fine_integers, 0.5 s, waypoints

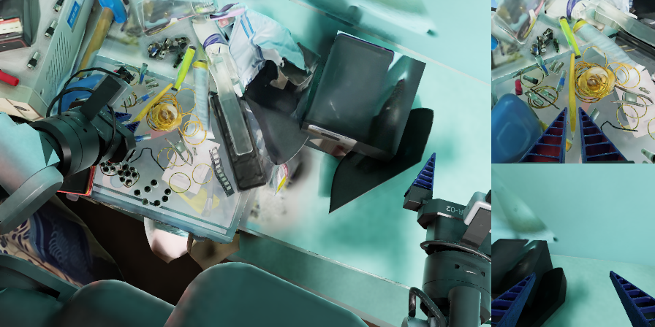R 436 -218 193, 95 15 -26, 15 -99 -1, 103. L 318 303 87, 59 -17 -79, -27 -96 0, 18. Camera 129 7 1084, 19 9 -98, 41 -91 0
43573,-21832,19332,-24118,-1688,-18405,10340,31765,30305,8715,28632,-4037,9871,1753

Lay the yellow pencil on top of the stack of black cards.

43573,-21832,19333,-24118,-1688,-18405,10340,32077,30324,7406,28642,-4041,9861,1676
